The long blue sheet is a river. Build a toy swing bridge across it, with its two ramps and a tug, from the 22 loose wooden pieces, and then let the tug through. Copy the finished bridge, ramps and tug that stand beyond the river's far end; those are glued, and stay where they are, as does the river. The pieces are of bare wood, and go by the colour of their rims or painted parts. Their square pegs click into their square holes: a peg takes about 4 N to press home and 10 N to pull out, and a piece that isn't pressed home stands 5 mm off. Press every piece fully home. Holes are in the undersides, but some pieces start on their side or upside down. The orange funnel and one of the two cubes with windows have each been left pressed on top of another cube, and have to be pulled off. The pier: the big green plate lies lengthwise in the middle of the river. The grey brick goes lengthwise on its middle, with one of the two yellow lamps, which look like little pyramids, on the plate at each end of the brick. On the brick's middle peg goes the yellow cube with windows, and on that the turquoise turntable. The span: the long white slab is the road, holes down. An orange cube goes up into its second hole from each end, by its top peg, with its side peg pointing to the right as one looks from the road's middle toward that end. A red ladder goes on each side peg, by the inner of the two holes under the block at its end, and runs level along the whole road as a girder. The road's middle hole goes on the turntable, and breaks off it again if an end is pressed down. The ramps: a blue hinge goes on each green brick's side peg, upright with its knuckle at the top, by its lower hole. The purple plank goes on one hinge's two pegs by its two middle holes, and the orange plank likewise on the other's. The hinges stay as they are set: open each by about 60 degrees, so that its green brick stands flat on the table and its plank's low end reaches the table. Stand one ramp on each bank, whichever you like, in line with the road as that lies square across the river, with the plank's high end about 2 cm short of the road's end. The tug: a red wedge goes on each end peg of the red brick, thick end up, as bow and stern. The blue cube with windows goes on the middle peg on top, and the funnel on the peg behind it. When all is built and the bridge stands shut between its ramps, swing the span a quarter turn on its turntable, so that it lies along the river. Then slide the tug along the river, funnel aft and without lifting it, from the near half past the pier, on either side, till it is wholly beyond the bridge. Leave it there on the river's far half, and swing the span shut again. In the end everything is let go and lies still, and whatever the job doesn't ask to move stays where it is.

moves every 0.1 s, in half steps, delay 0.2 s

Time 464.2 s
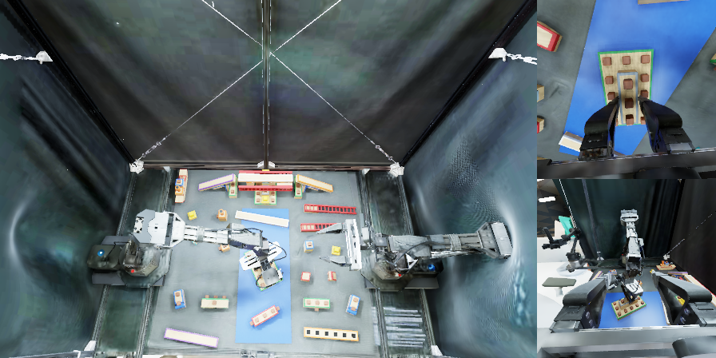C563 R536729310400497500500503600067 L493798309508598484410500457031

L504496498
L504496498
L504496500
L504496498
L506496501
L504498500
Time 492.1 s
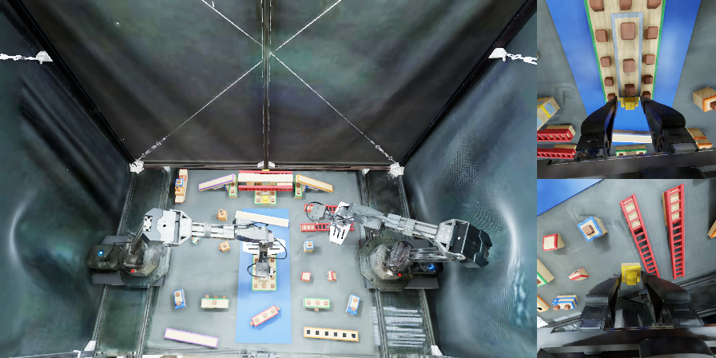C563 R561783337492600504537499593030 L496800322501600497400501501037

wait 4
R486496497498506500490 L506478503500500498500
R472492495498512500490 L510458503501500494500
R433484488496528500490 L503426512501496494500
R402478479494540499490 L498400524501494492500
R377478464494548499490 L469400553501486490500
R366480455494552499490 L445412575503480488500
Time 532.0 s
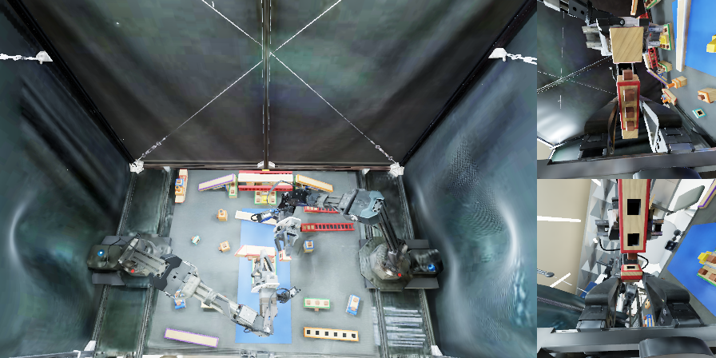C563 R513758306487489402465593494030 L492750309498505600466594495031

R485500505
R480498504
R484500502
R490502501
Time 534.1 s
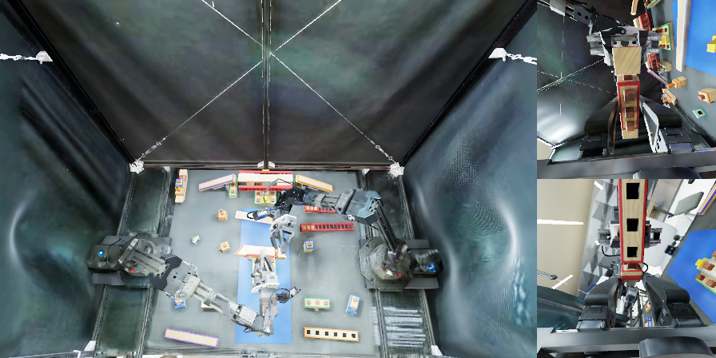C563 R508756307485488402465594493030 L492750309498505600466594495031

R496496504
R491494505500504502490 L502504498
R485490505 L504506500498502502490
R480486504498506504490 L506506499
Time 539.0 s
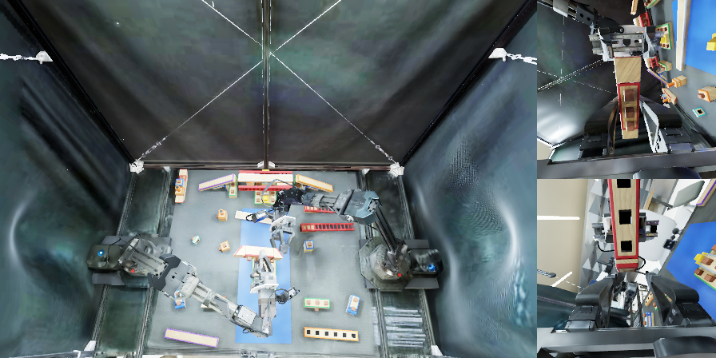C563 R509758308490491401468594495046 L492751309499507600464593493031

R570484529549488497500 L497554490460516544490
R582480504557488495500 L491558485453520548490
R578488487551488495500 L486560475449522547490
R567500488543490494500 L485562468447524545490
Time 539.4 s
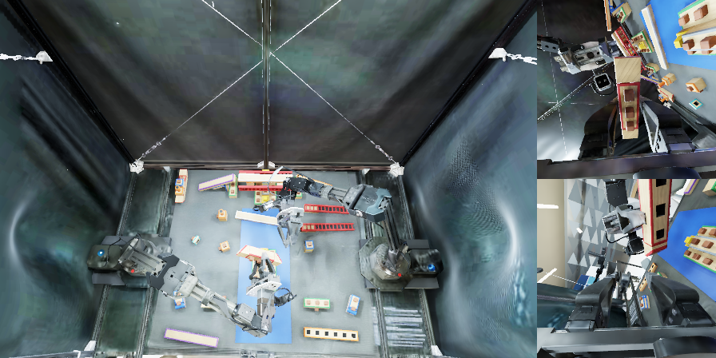C563 R520755315495516401468593517046 L492761308502527596440578479031

R547508494529494495500 L482562458448526543490
R530510497519498494500 L479562450446528541490
R516510498509500495500 L474560437444530539490
R506508499 L470558431442532537490
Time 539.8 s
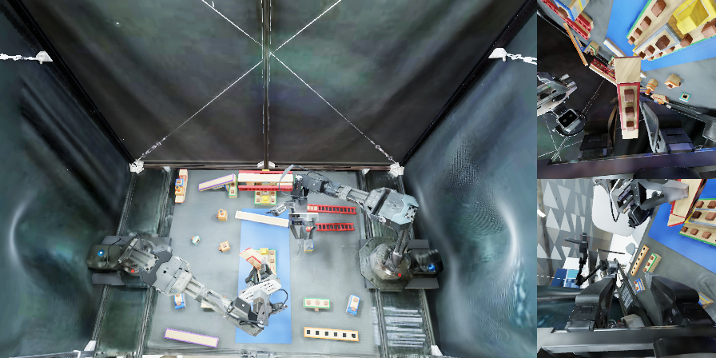C563 R529755313499536407468588535046 L490773303504556583419550470031

R500504498 L465554420441534533490
R498504500 L464550414441534531490
L463542404437534526490
L460536396438536522490
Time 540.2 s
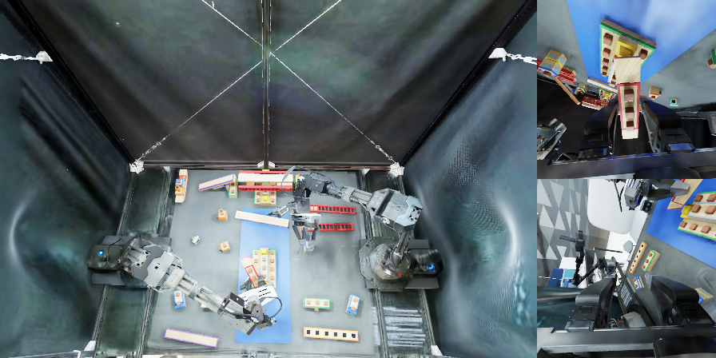C563 R530755313500538407469588536046 L485784292502580559406522474031

L460526388436536516490
L459518382434536514490
L461516386437532510490
L464514390441528506490
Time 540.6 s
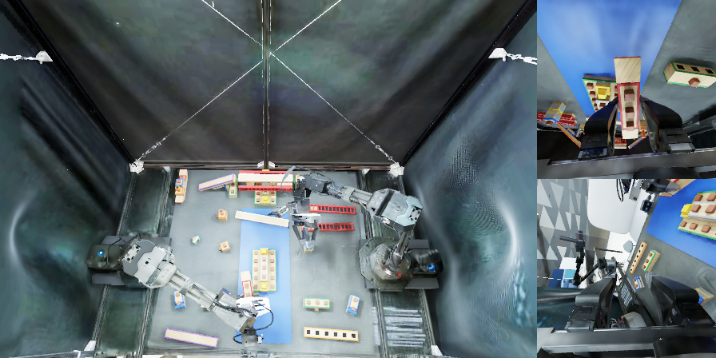C563 R530755313500538407470588536046 L479791274501597523400503492031

L475530423460518502490
L484548452476510500490
L490546475488504501490
L492540483494504501490
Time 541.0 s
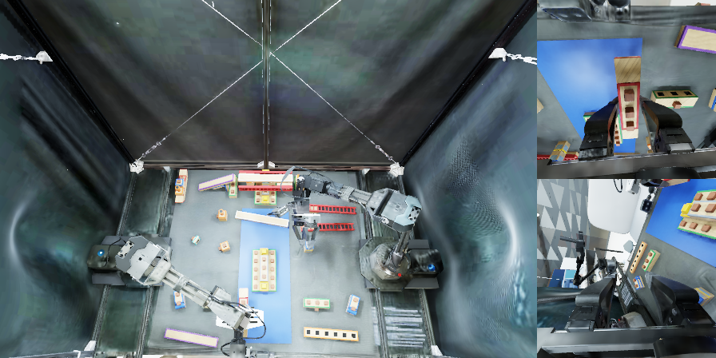C563 R530756313500537407470588536046 L477796264502600503400502500031

L489526487496504504490
L491516489
L491512489
L491510489
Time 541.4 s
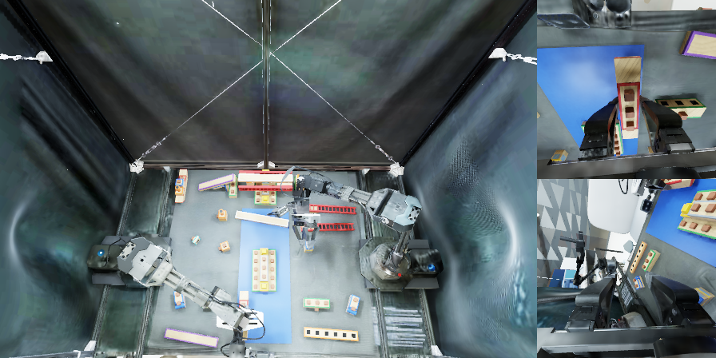C563 R530756313500537407470588536046 L477800263502600502400502500031

L491508489
L491508489
L491506491
L495504493
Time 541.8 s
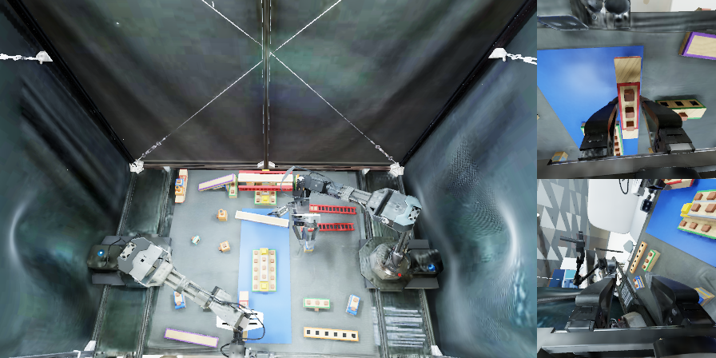C563 R530756313500537407470588536046 L476800263501600501400501501031

L496502498
hold
hold
hold
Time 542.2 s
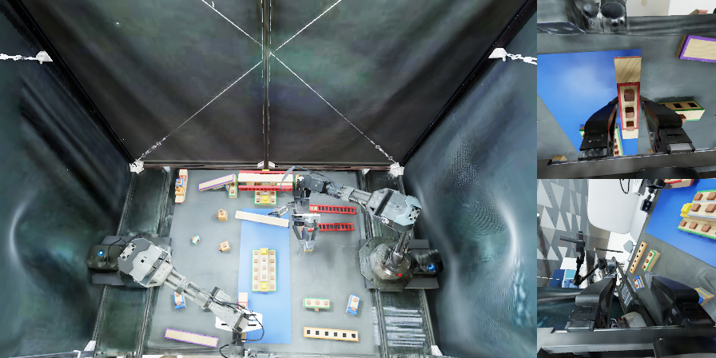C563 R530756313500538407470588536046 L476801262501600500400501502031

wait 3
L502508500
L504518498498498500490
L504522498
L504520500
L502514502
L500506502
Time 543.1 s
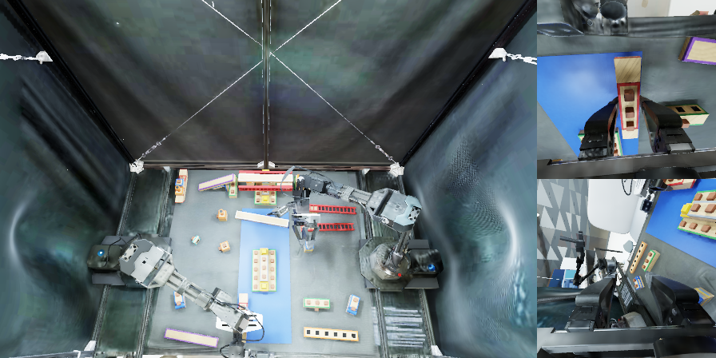C563 R530756313500538407470588536046 L476804261501600499400501501031

hold
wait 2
R511500507506502499500 L500502502500498502523
R522500518514504499500 L502502502498500500523
R555502539530512497500 L500502502500500500520
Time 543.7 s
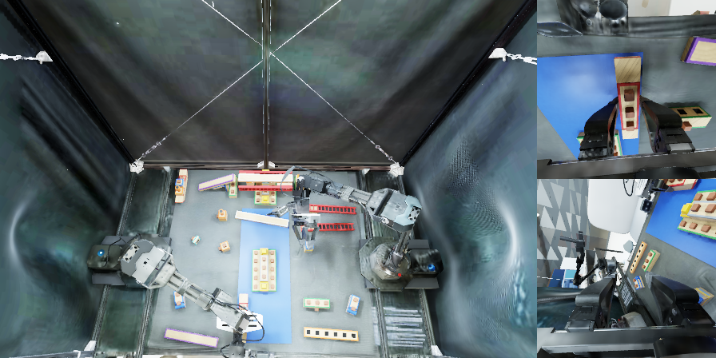C563 R531756313500538408470588536046 L476805261501600499400501501033

R583504560545518496500
R608510573557524493500 L504498502
R619516578563526492500
R630520573565526488500 L508474501498498498500
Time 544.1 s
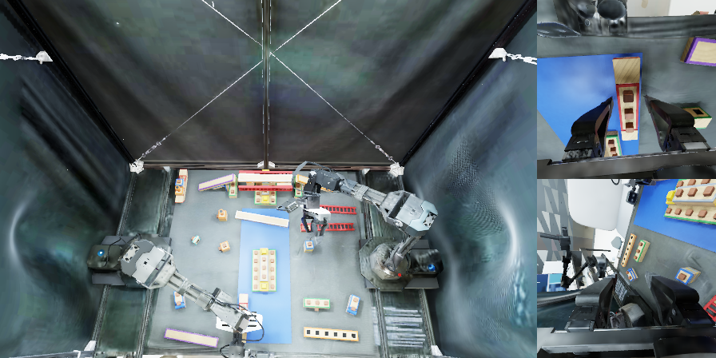C563 R544756323492563423476574563046 L476805261501600499400501502053

R634522571566526486500 L514450497496498496500
R631524563560526484500 L520414496495496493500
R625524554554526483500 L522386498495494491500
R606522542544522482500 L548400519491472487500
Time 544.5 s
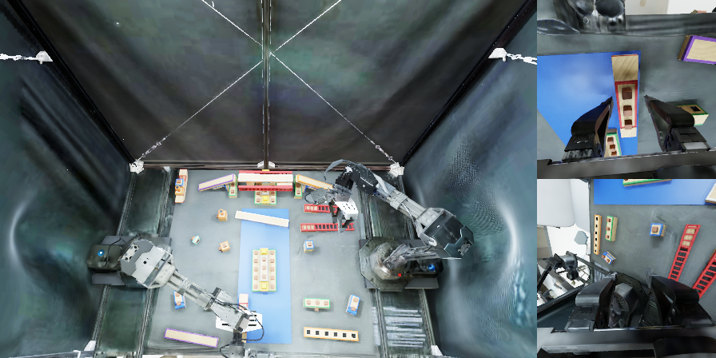C563 R564757334487586451489548587046 L476801262500600499400500501053

R589518533536518483500 L575426535488452483500
R562516520523512488500 L597454557486440479500
R543516514515508491500 L602468566486436479500
R525516508505506492500 L600478570486436481500
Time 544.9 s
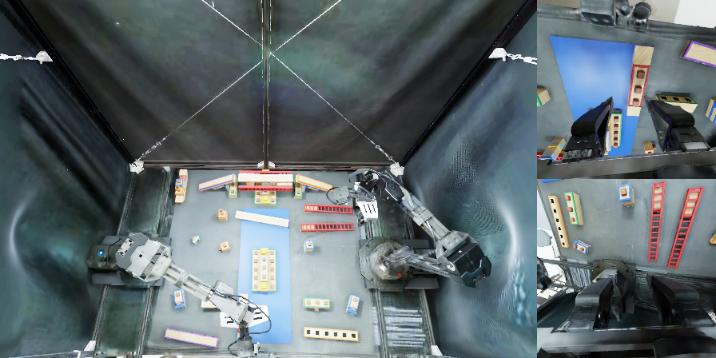C563 R579758340490596475502526597046 L485790267507600496403506478053

R514514503501504494500 L596484571486436481500
R508512501 L593486577486436481500
R506512501 L593484581484438480500
R506512501 L588482589484438480500
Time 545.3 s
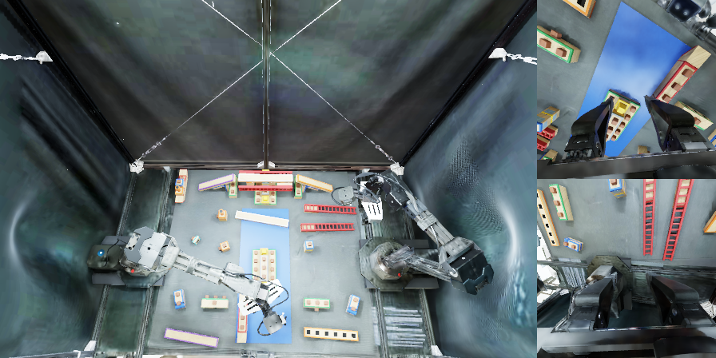C563 R581758341491597478503522597046 L500788280519598494420512441053

R506512501 L586482593484438478500
R506510501 L585478599484438478500
R504508502 L583472600482438476500
R500504502 L580468608482438476500
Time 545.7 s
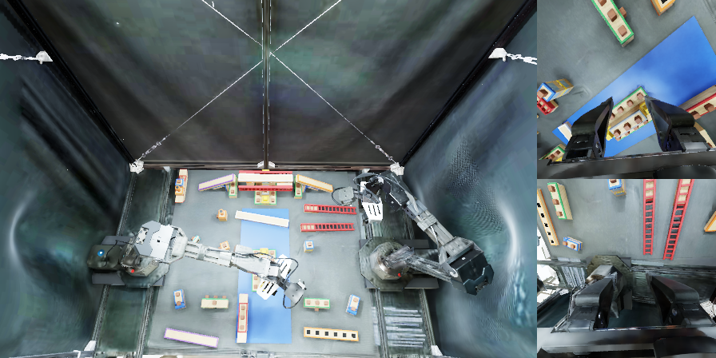C563 R582759341492597478504523597046 L512787295531595495449512415053

L576468614482438474500
L566468611484442476500
L560468604484448476500
L555486578488462481500
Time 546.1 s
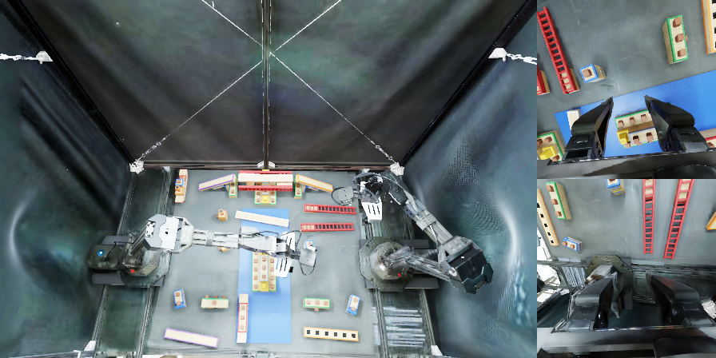C563 R582760341492597477505523597046 L524784316544590500491505401053

L553506557493474485500
L542510526497488490500
L533506509499496492500
L522494502501498494500
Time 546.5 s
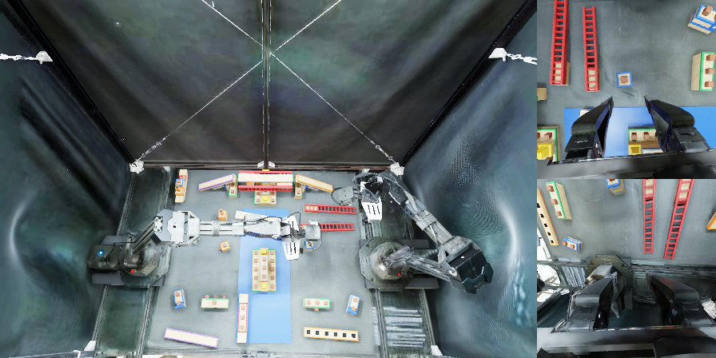C563 R582760341492597477505523597046 L530787325548588503505501400053

L516486502501498494500
L512484501501498494500
L512482499501500494500
L514482501501500494500
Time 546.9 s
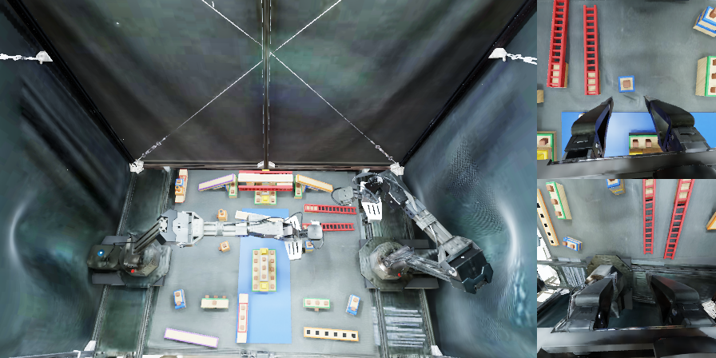C563 R582760341492597477505523597046 L532789325548588503506500400053

L512484501
L508486499
L506492501
L504494500
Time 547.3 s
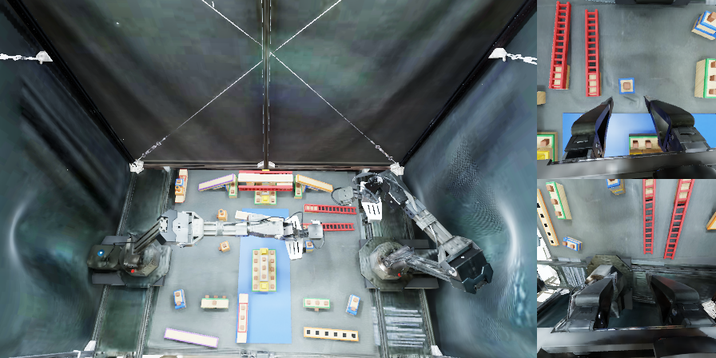C563 R582760341492597477505523597046 L533788325549587503506500400053

L502494500
hold
hold
hold
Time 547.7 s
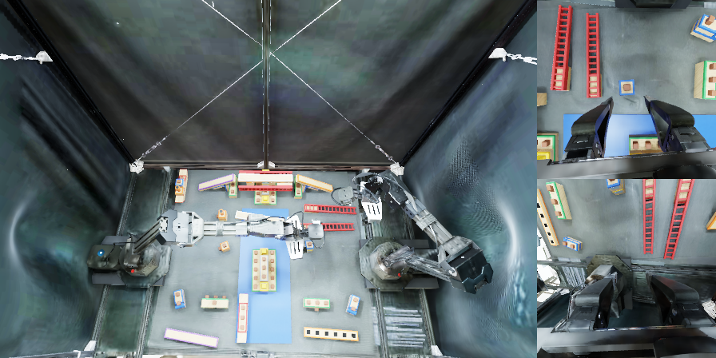C563 R582760341492597477505523597046 L533787325550586503506500400053

hold
L506510501
L514524501
L524544502
L532556503
L526548500
L520536502
L512518501
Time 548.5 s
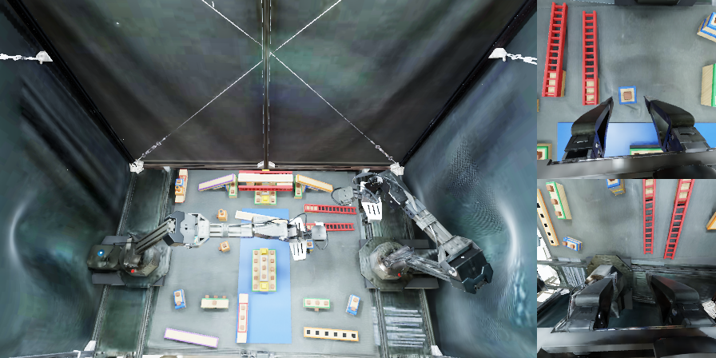C563 R582760341492597477505523597046 L538795325550586503506500400053

L506510503
L502504502
L500506502
hold
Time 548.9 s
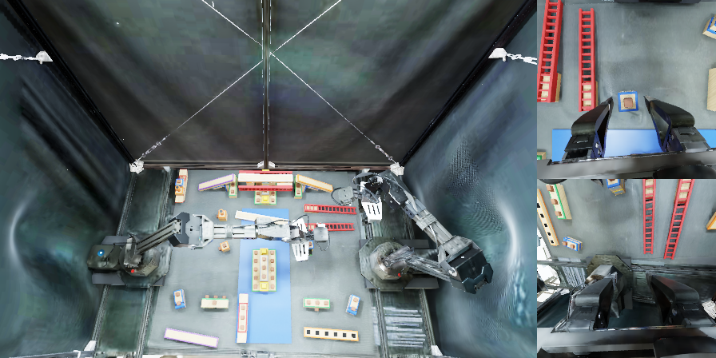C563 R582760341492597477505523597046 L539797325550586503506500400053

hold
hold
hold
hold
hold
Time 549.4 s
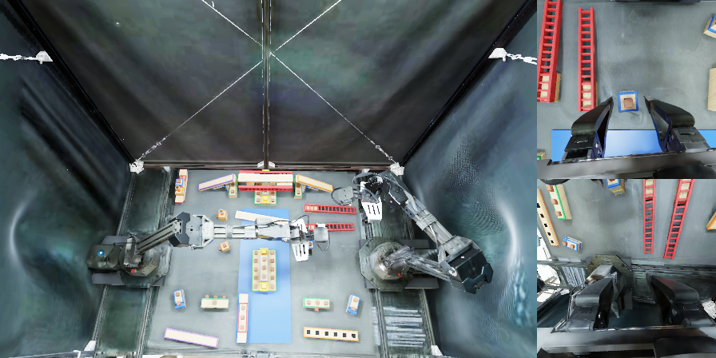C563 R582760341492597477505523597046 L539797325550586503506500400053

hold
L500500502498500498460
L500498502500500498460
L498500500500500500460
L496500500500500502469
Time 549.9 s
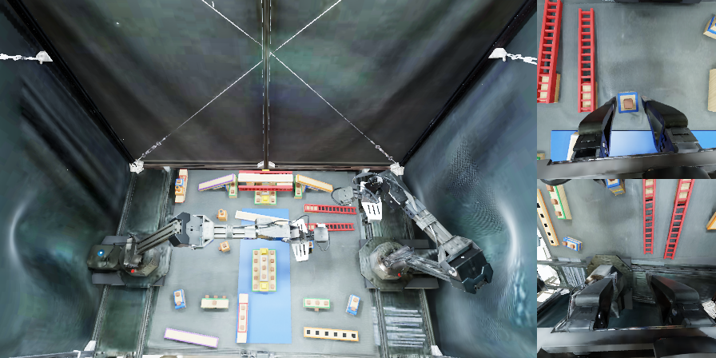C563 R582760341492597477505523597046 L540797325551586503506500400031

L496502500500500502469
L496498500500500500469
L498500500
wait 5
L500478500
L500458500
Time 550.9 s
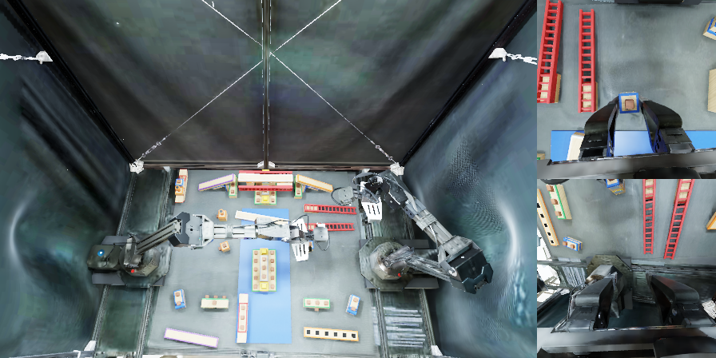C563 R582760341492597477505523597046 L539797325551586503506500400031

L513428493501502486490
L533396489505504470490
L548392480507508450490
L553410471508512438490
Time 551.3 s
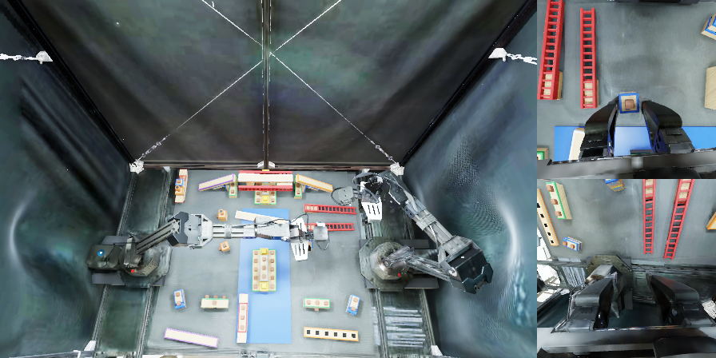C563 R582760341492597477505523597046 L541788326557582504506501400031

L546422460511514431490
L534418455511514429490
R492498495502498498500 L517408449509514429490
R482494494507498495500 L501406448509514429490
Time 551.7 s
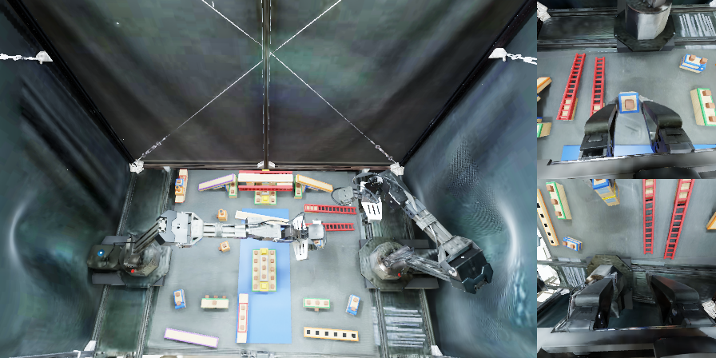C563 R582760341492597477505523597046 L547779323580559504502504400031

R455486484517496492500 L484404454506512432490
R434476476527494491500 L474408459506510438490
R410462457536492497500 L469422465505508450490
R399454442540492504500 L469434467506506458490
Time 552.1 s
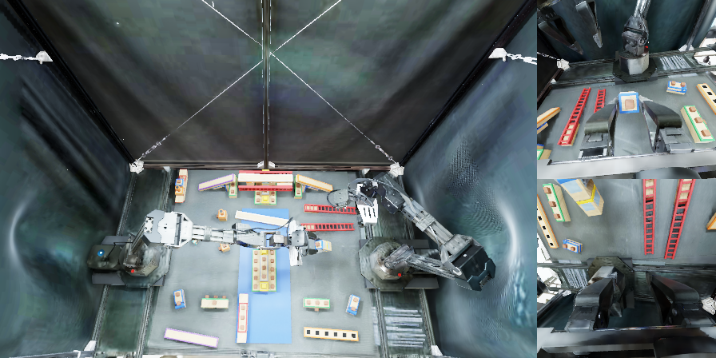C563 R576759338498599484507517598046 L545766318597525501499508400031

R401450426537492516500 L475452471505506470490
R407448417532492523500 L482462474502504478490
R423452418524494526500 L492478481501504488490
R435454421517496528500 L497486486503502492490
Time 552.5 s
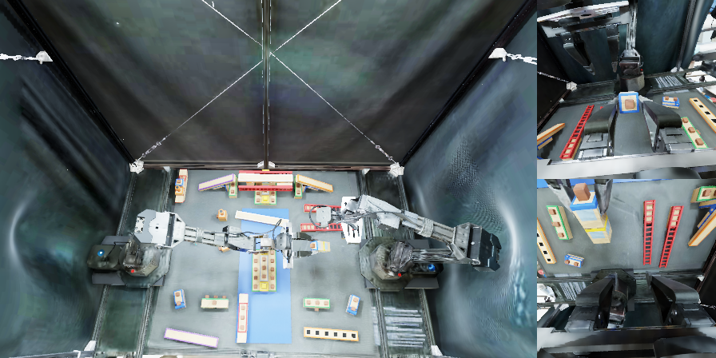C563 R558752323493600505504495600046 L541758315600506500499510401031

R451482443512496523500 L501488488
R461506464506498519500 L501492488
R473516487503500512500 L501492486
R486522501 L501490486
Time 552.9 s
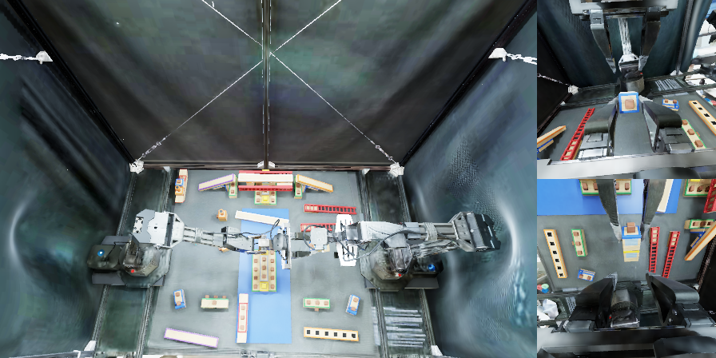C563 R550749313481598510503490599046 L540758315600504500499511401031

R493514505 L501492490
R497508506 L501494492
R500502504
R500502504
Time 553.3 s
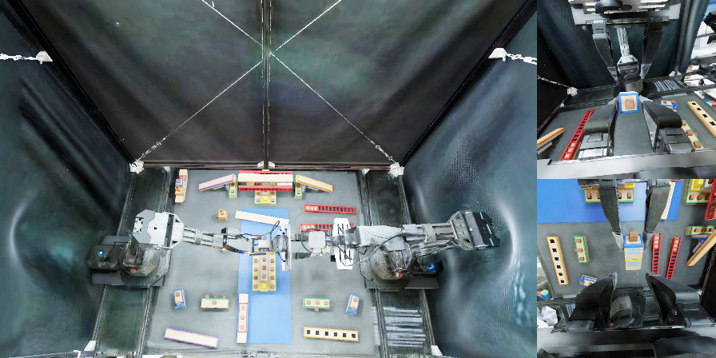C563 R549751312480597510503490599046 L540757313600503499498511401031

R500502504
R497500506
R498500504
hold
